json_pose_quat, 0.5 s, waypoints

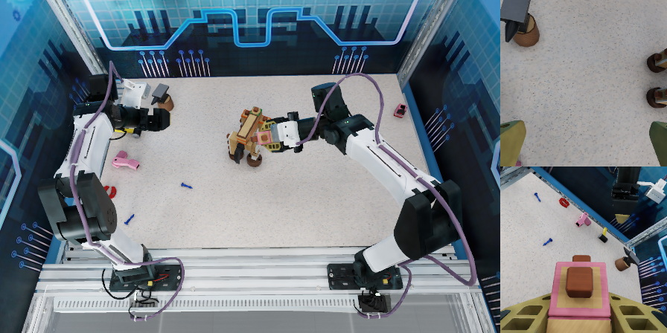R 304 -33 261, 9 92 -38, 79 17 59, 31. L 423 296 199, 57 -35 -75, -28 -93 23, 92. Camera -165 -2 933, 49 1 -87, -1 -100 -2
{"right": {"position": [0.304, -0.033, 0.261], "rotation": [0.212, -0.390, -0.734, -0.514], "gripper": 0.031}, "left": {"position": [0.423, 0.296, 0.199], "rotation": [0.154, 0.930, -0.096, 0.320], "gripper": 0.092}}

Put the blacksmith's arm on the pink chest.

{"right": {"position": [0.299, -0.036, 0.254], "rotation": [0.230, -0.393, -0.733, -0.505], "gripper": 0.017}, "left": {"position": [0.415, 0.349, 0.157], "rotation": [0.133, 0.965, 0.128, 0.186], "gripper": 0.093}}
